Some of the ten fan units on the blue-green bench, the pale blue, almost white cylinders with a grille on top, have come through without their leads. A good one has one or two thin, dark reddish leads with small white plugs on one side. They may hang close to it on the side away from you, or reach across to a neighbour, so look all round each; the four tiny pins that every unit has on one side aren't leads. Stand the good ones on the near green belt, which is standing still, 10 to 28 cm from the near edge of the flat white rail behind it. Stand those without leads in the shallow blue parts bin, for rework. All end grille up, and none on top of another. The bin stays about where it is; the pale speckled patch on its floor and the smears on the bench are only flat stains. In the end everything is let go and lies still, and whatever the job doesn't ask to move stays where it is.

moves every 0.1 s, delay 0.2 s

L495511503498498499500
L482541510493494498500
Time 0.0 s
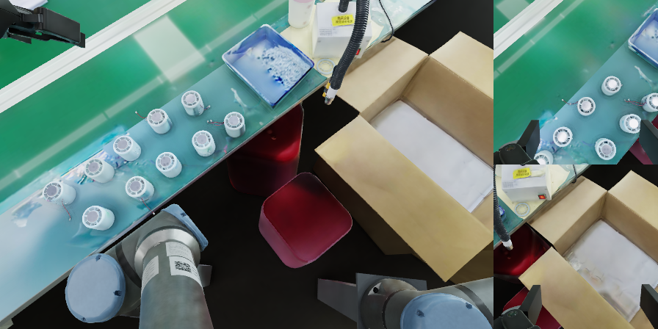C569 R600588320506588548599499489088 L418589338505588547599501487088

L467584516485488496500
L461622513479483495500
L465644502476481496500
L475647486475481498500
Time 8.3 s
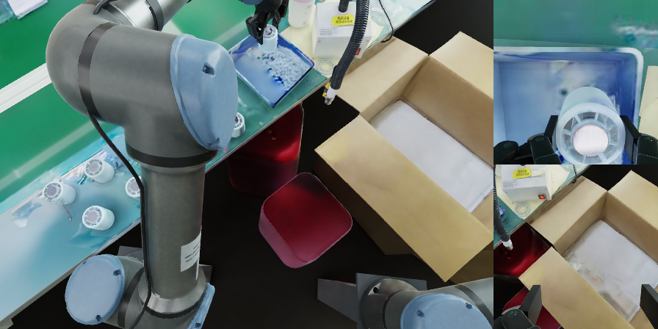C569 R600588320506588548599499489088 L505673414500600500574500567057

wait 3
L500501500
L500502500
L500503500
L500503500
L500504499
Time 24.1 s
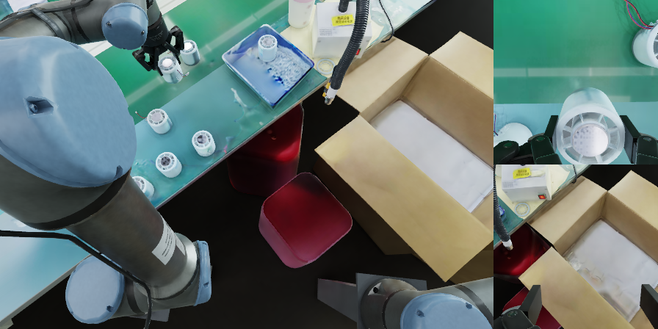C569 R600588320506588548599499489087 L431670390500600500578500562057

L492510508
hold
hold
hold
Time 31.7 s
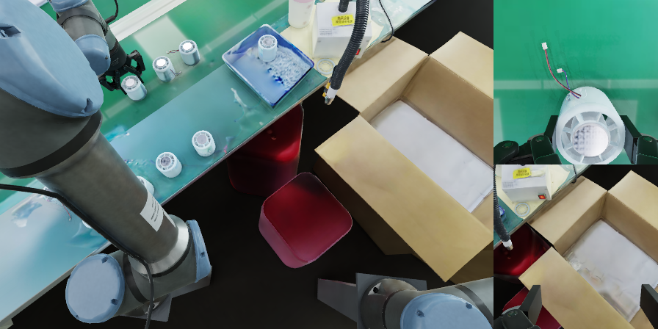C569 R600588320506588548599499489087 L400683383500600500578500562057

L500485500500500500521
L500471500500500500516
L498452493
L496445485
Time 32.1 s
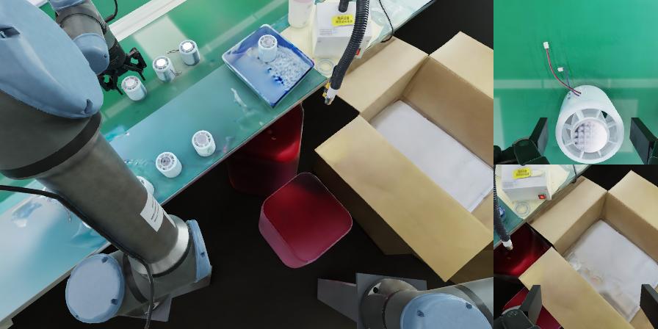C569 R600588320506588548599499489087 L400680383501600499578500562076

L496460487
L498483495
hold
hold
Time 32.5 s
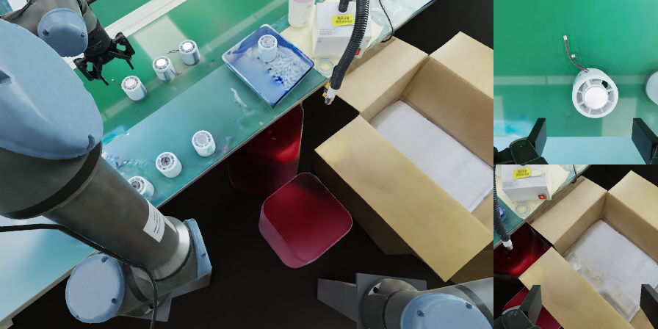C569 R600588320506588548599499489087 L399665379501600500578500562078

hold
L494499491
L480497467
L465495433
L459497404
L464503387
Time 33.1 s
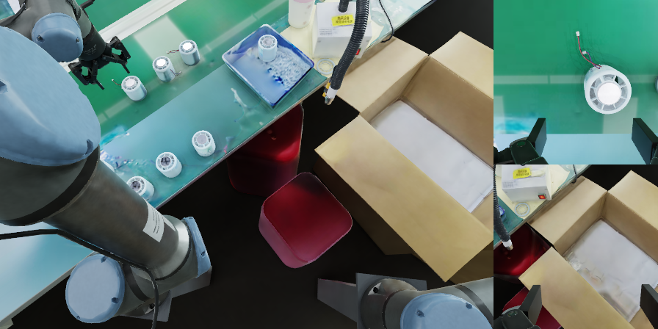C569 R600588320506588548599499489087 L394664372501600499578500562078

L477511385
L491518396
L502520418
L505516448
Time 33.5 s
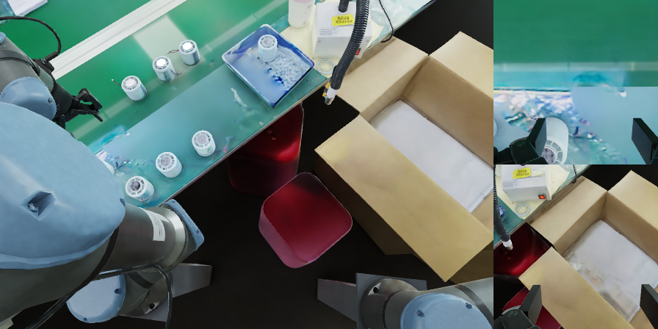C569 R600588320506588548599499489087 L383666333501600500578500562078

L503507477
L501502494
hold
hold
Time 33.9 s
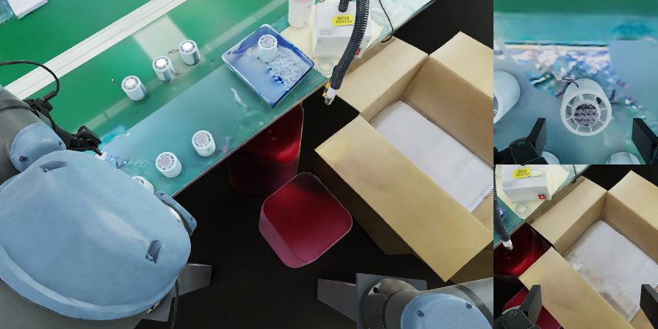C569 R600588320506588548599499489087 L384671316500600500578500562078

hold
L500509500
L499526500
L499541500
L500538499
L501521499
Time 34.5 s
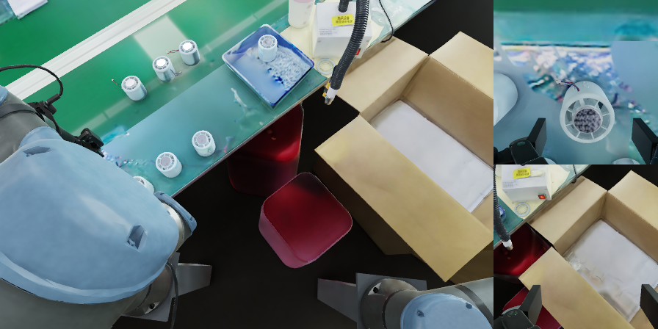C569 R600588320506588548599499489087 L383676316500600500578500562078

L501506499
hold
hold
hold
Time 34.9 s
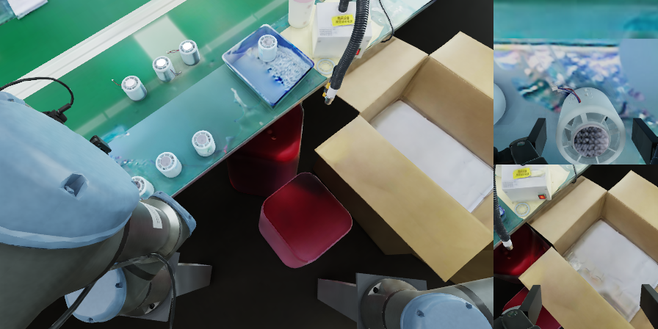C569 R600588320506588548599499489087 L384683315500600500578500562078

hold
L500500500500500500460
L500500500500500500460
L500499500500500500460
L500498500500500500460
L500482500500500500460
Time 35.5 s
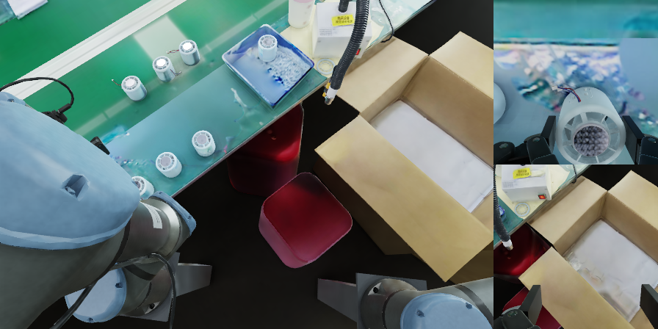C569 R600588320506588548599499489087 L384683315500600500578500562059

L499467501500500501460
L483457514501500501460
L470460526
L474475522
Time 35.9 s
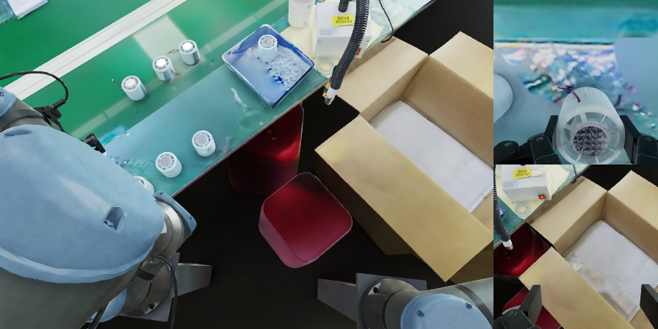C569 R600588320506588548599499489087 L383676315500600500578500562057

L489490509
hold
hold
hold
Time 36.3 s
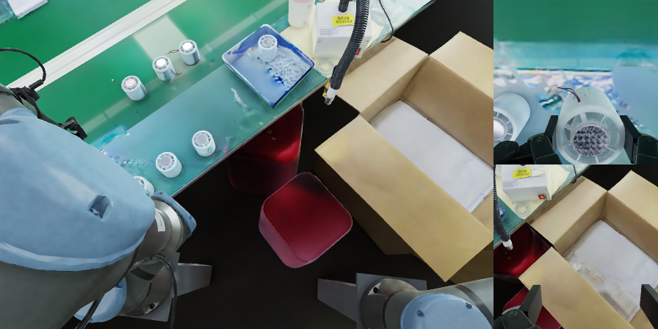C569 R600588320506588548599499489087 L376668321500600500578500562057

L494502506
L479506518
L459514535
L444524547
L441533550
L449536544
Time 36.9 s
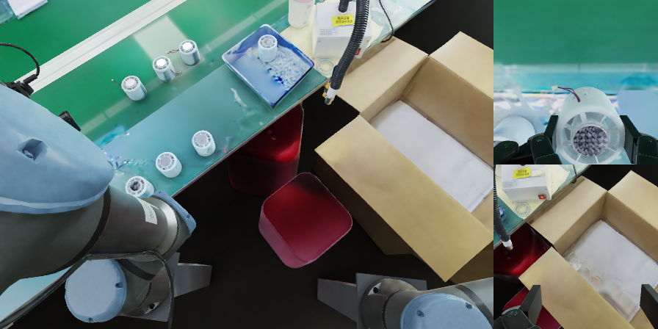C569 R600588320506588548599499489087 L367671329500600500578500562057

L466528530
L485514515
L496503505
hold
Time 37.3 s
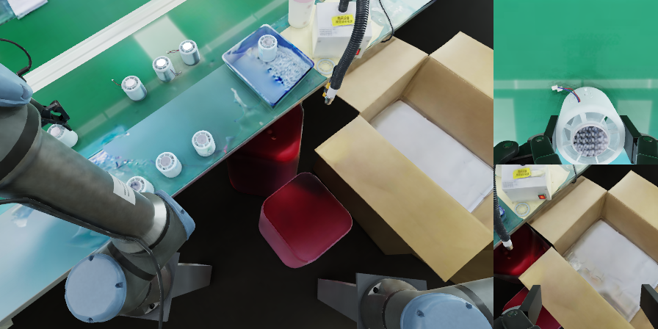C569 R600588320506588548599499489087 L351683343500600500578500562057

hold
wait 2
L501499500500500500521
L501499500500500500521
L500485500500500500521
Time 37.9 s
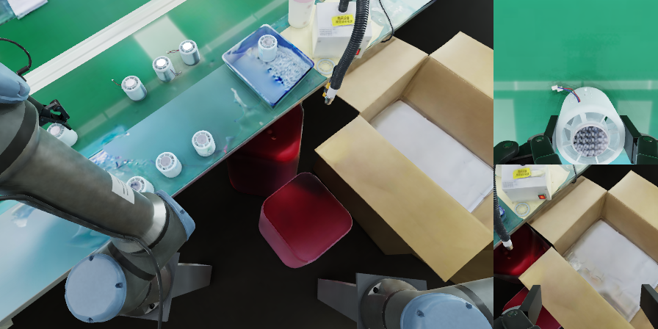C569 R600588320506588548599499489087 L350683344500600500578500562057

L500471500500500500516
L500460495
L502461490
L501475491
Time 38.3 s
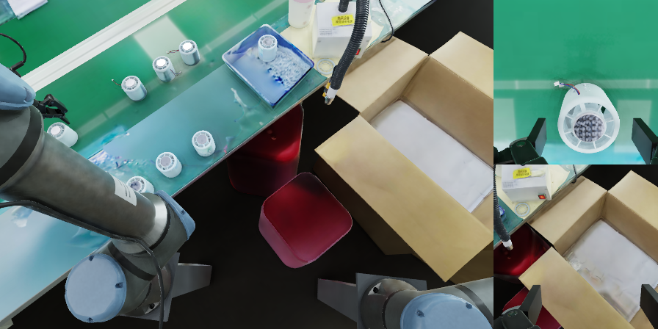C569 R600588320506588548599499489087 L350679344500600500578500562078

L500488496
hold
hold
L499498485
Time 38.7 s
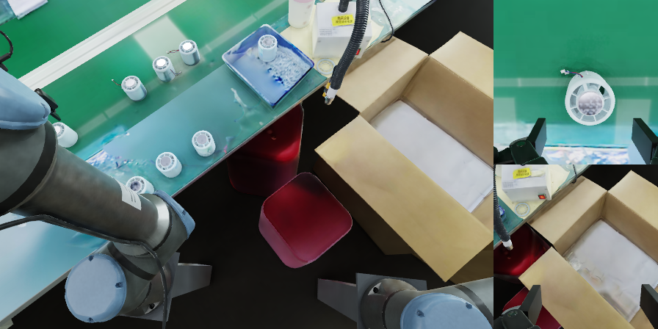C569 R600588320506588548599499489087 L351669341500600500578500562078

L500496450
L506498411
L517503392
L525509402
L524511433
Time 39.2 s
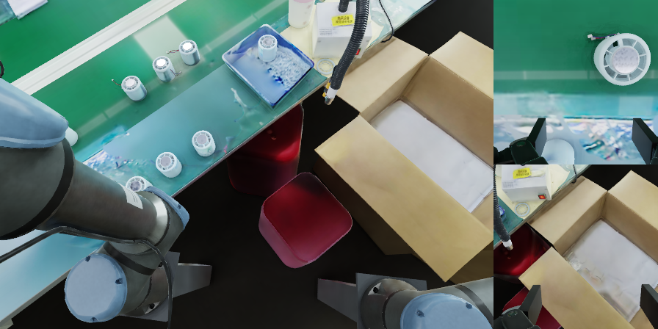C569 R600588320506588548599499489087 L352668321500600500578500562078

L513507470
L504502493
hold
hold
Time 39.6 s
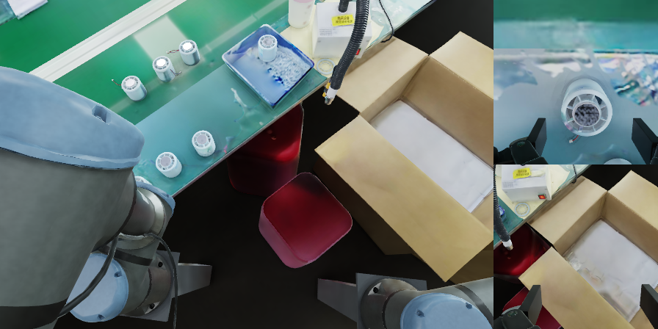C569 R600588320506588548599499489087 L358671299500600500578500562078

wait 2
L499514500
L499538500
L501548499
L502531499
L501510499
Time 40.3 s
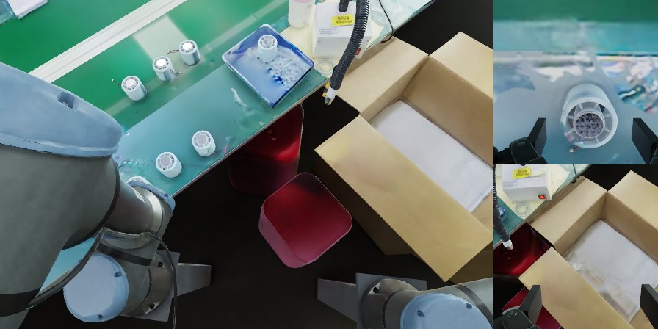C569 R600588320506588548599499489087 L358678299500600500578500562078

hold
hold
hold
L501500499500500500460
L501500499500500500460
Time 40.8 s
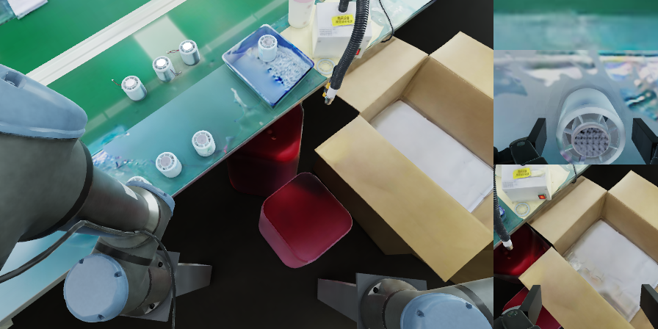C569 R600588320506588548599499489087 L358683299500600500578500562078

L501499500500500500460
L501499500500500500460
L501483500500500500460
L500467500500500500460
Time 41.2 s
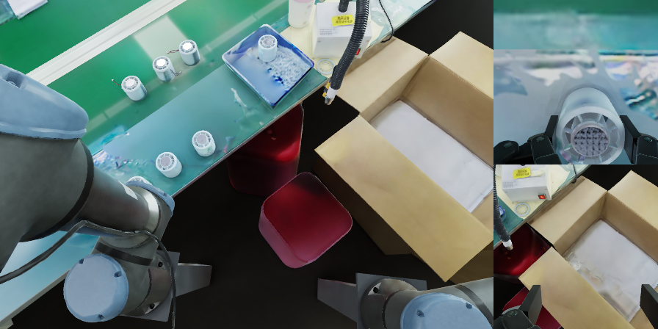C569 R600588320506588548599499489087 L358683299500600500578500562057

L488452510500500500460
L478450520
L481467518
L492487508
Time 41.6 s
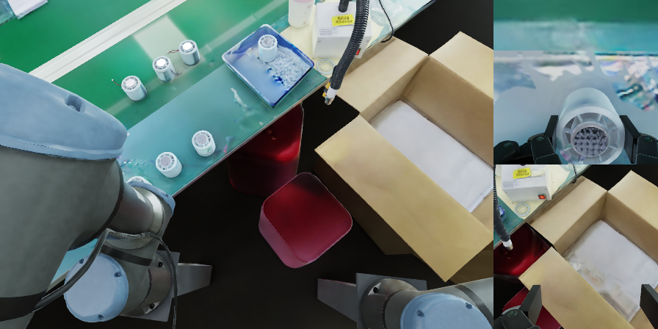C569 R600588320506588548599499489087 L356672301500600500578500562057

L501501500
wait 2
L496501503
L483503512
L465507526
L450513540
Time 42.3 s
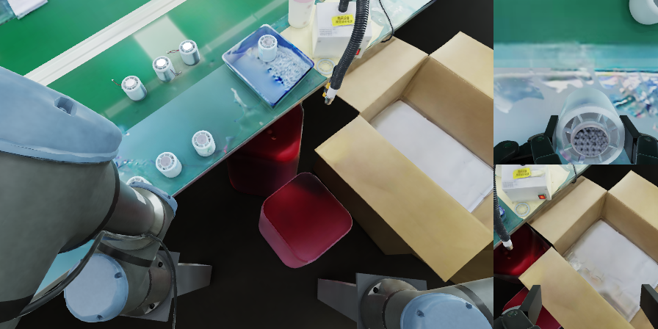C569 R600588320506588548599499489087 L352666304501600500578499562057

L444522548
L444530552
L451536550
L462534543
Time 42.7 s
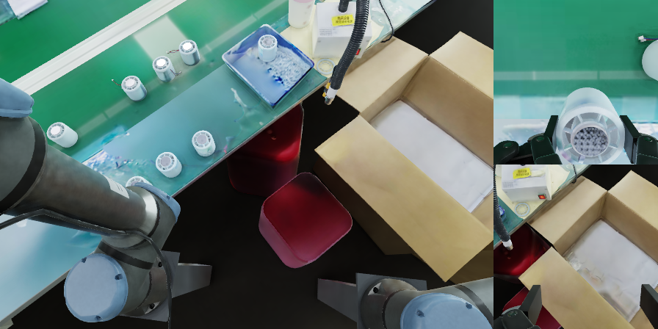C569 R600588320506588548599499489087 L335672319500600500578500562057

L476525528
L489511513
L497503503
L499499501
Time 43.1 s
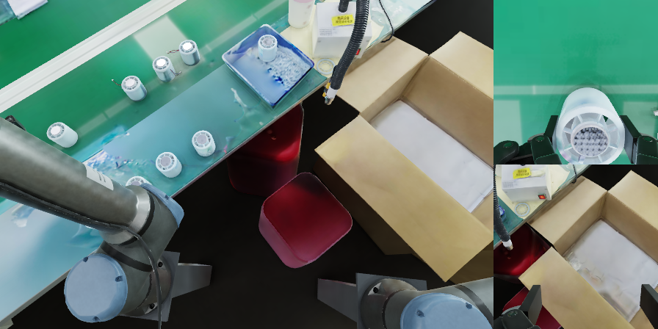C569 R600588320506588548599499489087 L323682332501600500578500562057

hold
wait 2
L500500501500500500521
L500500500500500500521
L500486500500500500521
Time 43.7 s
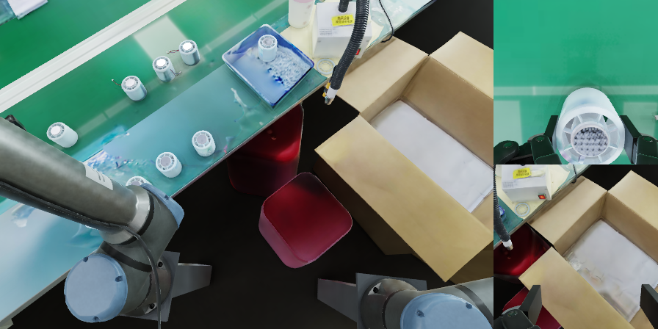C569 R600588320506588548599499489087 L322683333500600500578500562057

L499472500500500500516
L506462495
L514464489
L513478489
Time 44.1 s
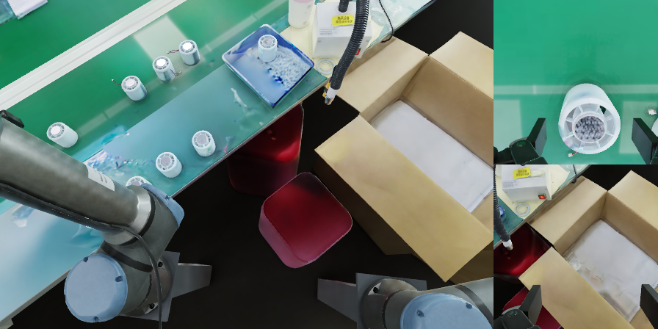C569 R600588320506588548599499489087 L322677333501600500578499562078

L505491494
hold
hold
hold
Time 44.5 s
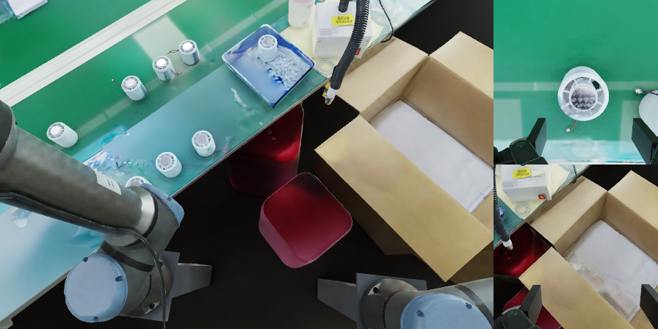C569 R600588320506588548599499489087 L325670330500600500578500562078

L503498496
L510492488
L521483475
L532476463
L543474453
L553476448
L561481445
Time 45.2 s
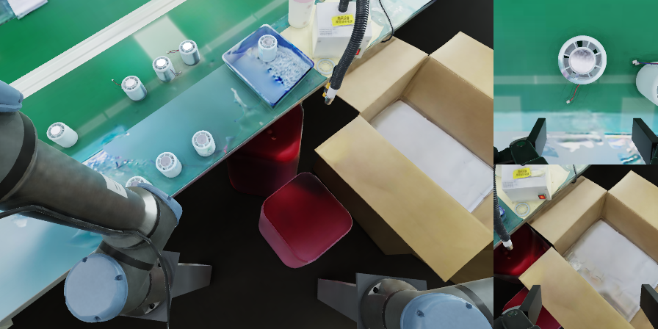C569 R600588320506588548599499489087 L334664320501600500578499562078

L567489446
L570499448
L570509453
L566517460
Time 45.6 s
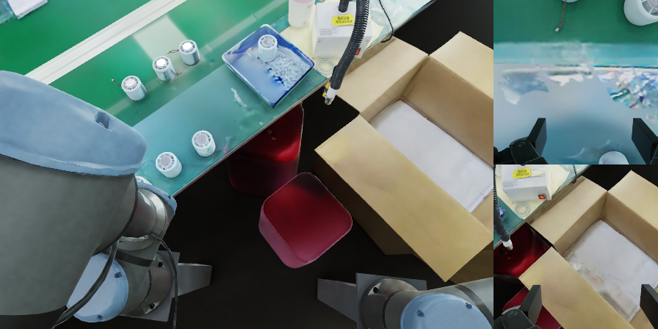C569 R600588320506588548599499489087 L356658301501600500578499562078

L559523467
L550526474
L540526480
L529522487
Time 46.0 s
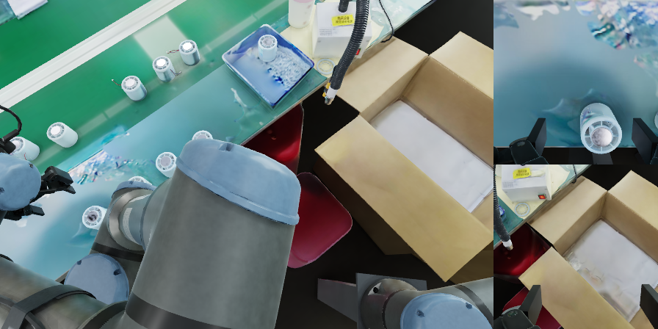C569 R600588320506588548599499489087 L379664287500600500578499562078

L517515492
L508507497
L502502499
hold
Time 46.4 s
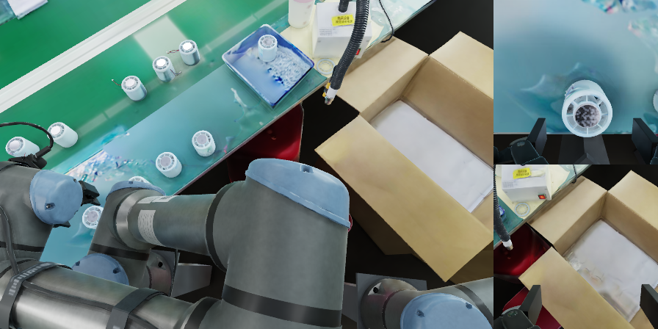C569 R600588320506588548599499489087 L389671282500600500578500562078

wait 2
L499509500
L498526500
L500541499
L502537499
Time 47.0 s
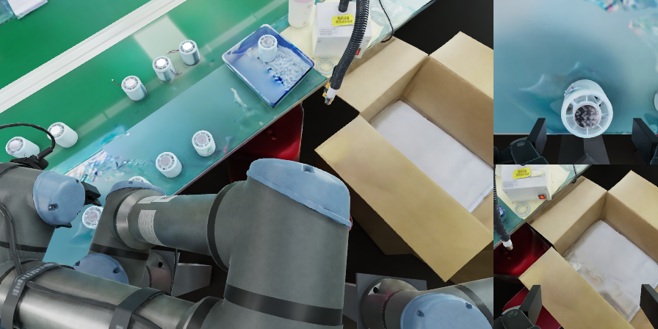C569 R600588320506588548599499489087 L389673282500600500578500562078

L502520499
L501505500
hold
hold
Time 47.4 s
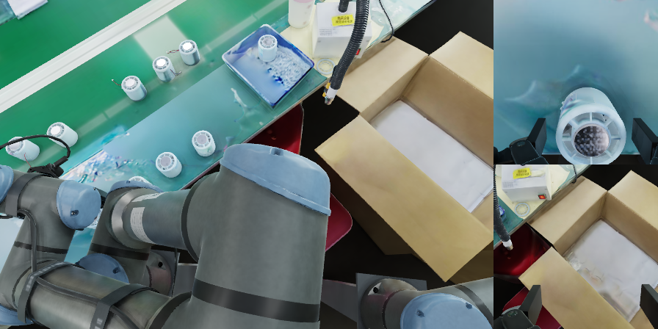C569 R600588320506588548599499489087 L389684282500600500578500562078

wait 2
L500500500500500500460
L500500500500500500460
L500500500500500500460
L500499500500500500460
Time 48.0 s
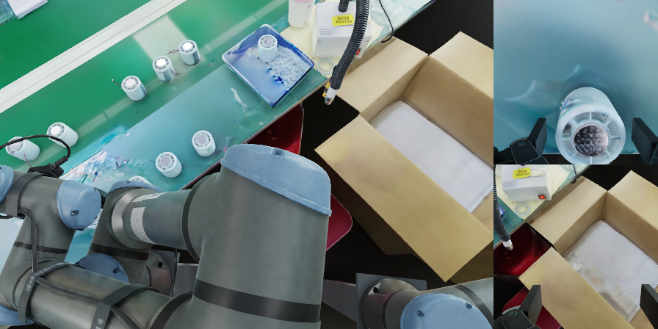C569 R600588320506588548599499489087 L389684282500600500578500562069

L500489500500500500460
L500479500500500500460
L509462510500500501460
L520454519
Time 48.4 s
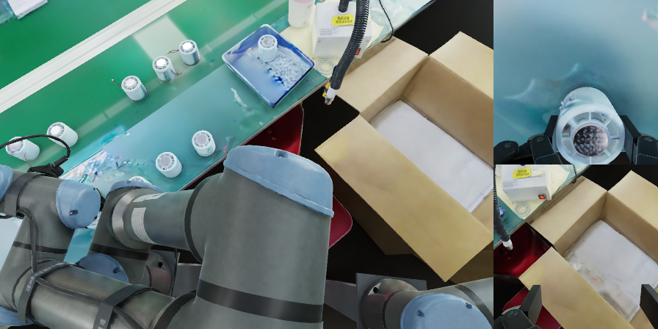C569 R600588320506588548599499489087 L390682282501600500578499562057

L532453530
L535458532
L524476522
L510489509
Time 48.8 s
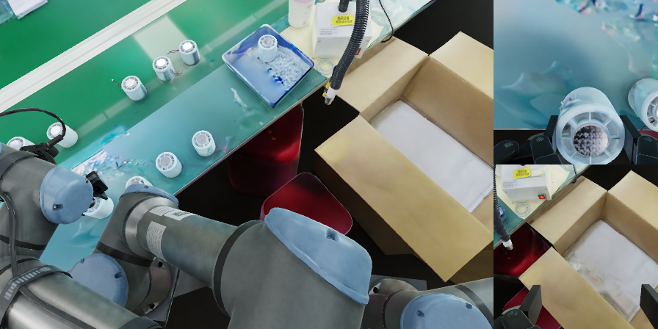C569 R600588320506588548599499489087 L398667289500600500578500562057

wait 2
L499497502
L498491508
L496480518
L496470529
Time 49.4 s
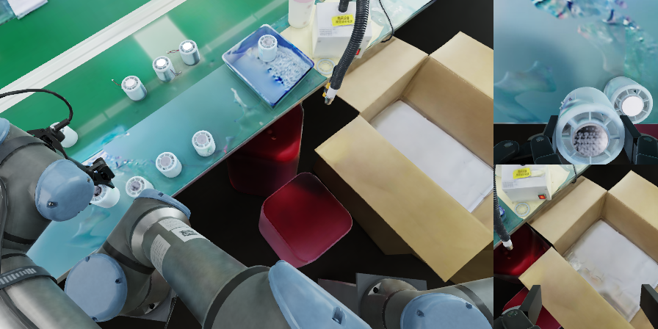C569 R600588320506588548599499489087 L402662293500600500578500562057

L496463541
L498460554500499500490
L503458567
L512460580
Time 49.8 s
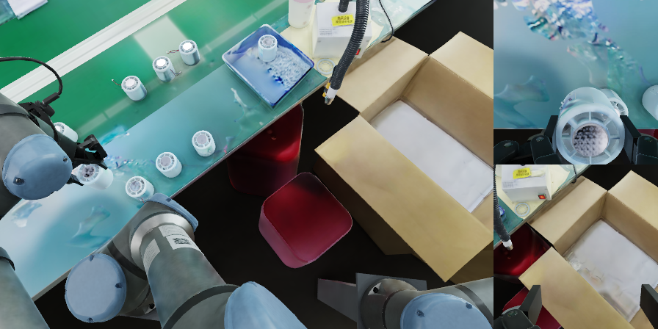C569 R600588320506588548599499489087 L401651304500600500578500562057

L524465593500499500490
L538473602
L556481608500498500490
L576491609
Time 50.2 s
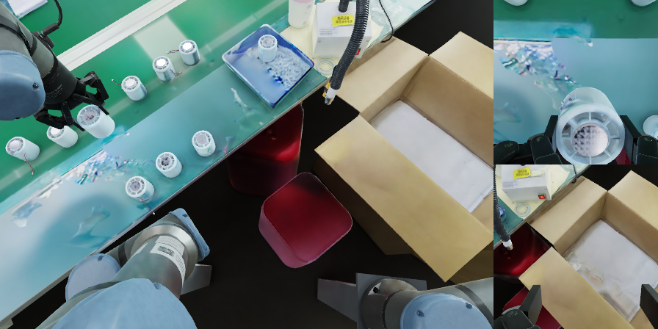C569 R600588320506588548599499489087 L407637334500600500577500563057

L596502605500498500490
L614513595
L627521582
L634529565501499500490
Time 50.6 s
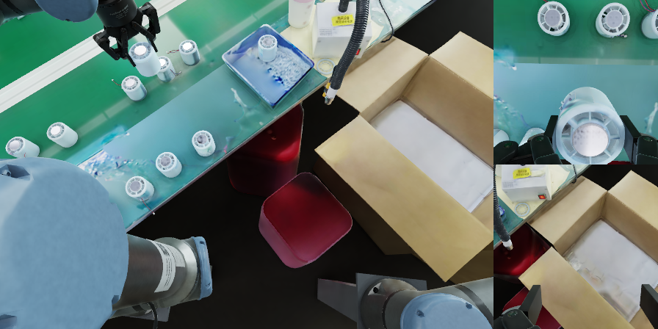C569 R600588320506588548599499489087 L435635373500600499576500565057

L635534548
L629537530500498500490
L616536517
L598532506
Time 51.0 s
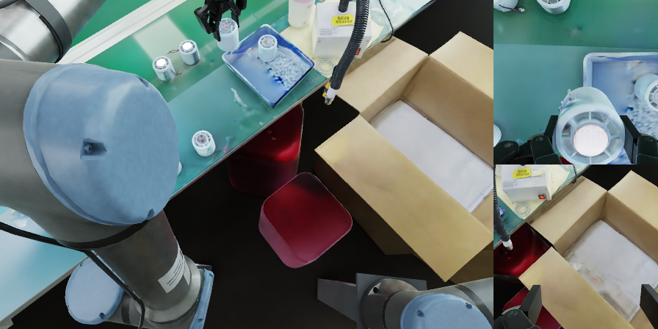C569 R600588320506588548599499489087 L484645395500600500575500566057

L574526500
L546516499
L519508500
L505502501
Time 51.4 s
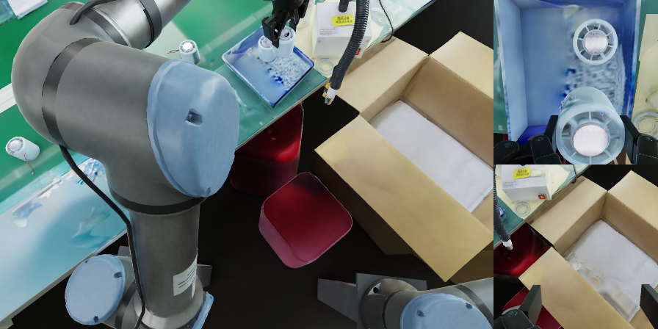C569 R600588320506588548599499489087 L515655398500600499574500567057

hold
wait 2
L501522502
L501563502
L500579499
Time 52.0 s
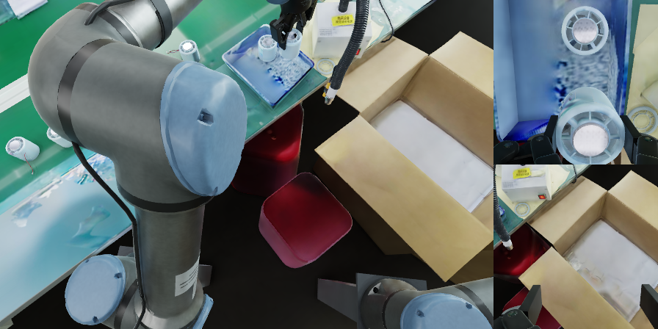C569 R600588320506588548599499489087 L520657397500600500574500567057

L499553497
L499516498
hold
hold
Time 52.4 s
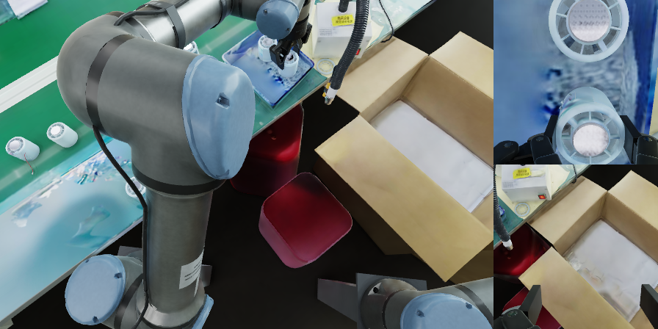C569 R600588320506588548599499489087 L520678398500600500574500567057

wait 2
L500502500
L500502500
L500503500
L500503500
L500504500
L500504500
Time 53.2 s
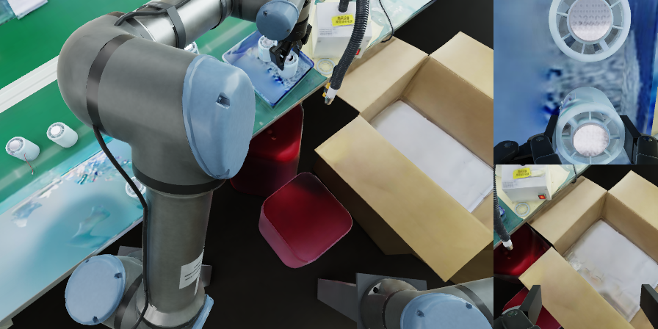C569 R600588320506588548599499489087 L520679398500600500574500567057

L500504500
L500504500
L500500500
hold
L500499499
hold
L500499499500500500515
L500499499500500500515
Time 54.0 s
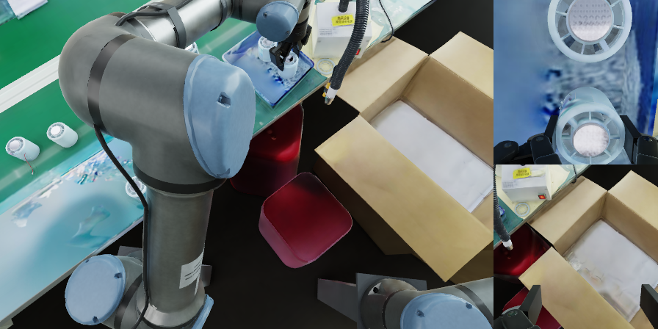C569 R600588320506588548599499489087 L520680398500600500574500567057

L500485499500500500516
L500471500500500500512
L500458501
L500456501
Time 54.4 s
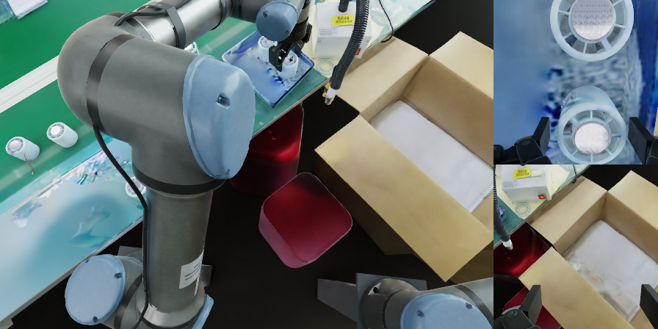C569 R600588320506588548599499489087 L520678397500600499574500567072

L500471501
L500486501
L500498501
L500498501
